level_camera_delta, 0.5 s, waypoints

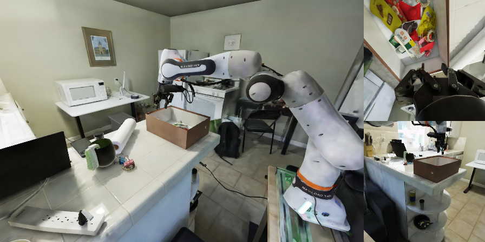R -125 306 868, -20 97 11, -82 -10 -57, 58. Camera 471, 1 42 91, 100 -2 0

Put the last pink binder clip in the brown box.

R465512307493505491505
